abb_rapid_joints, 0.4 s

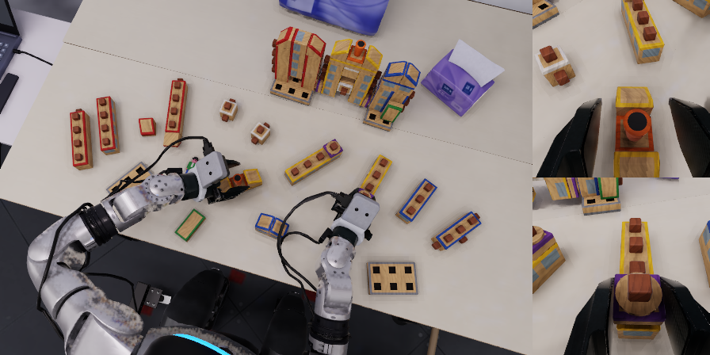R joints -22 -4 10 -3 19 37 -28, 403 -115 53, 92 -8 -39, -9 -100 -1, 31. L joints -23 63 -34 -8 -54 18 -16, 331 129 68, 63 -60 -50, -69 -72 0, 48. Camera 137 -22 857, 26 12 -96, 43 -90 0
T_ROB_R: MoveAbsJ [-21.8,-3.9,10.3,-3.3,19.1,37.4,-27.7], vmax, fine, tool0;
T_ROB_R: g_MoveTo 31.1;
T_ROB_L: MoveAbsJ [-23.3,63.2,-34.0,-7.9,-54.0,18.1,-16.1], vmax, fine, tool0;
T_ROB_L: g_MoveTo 48.4;

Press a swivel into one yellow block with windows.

T_ROB_R: MoveAbsJ [-21.9,-4.0,10.0,-3.1,19.3,38.3,-27.6], vmax, fine, tool0;
T_ROB_R: g_MoveTo 0.0;
T_ROB_L: g_MoveTo 49.5;
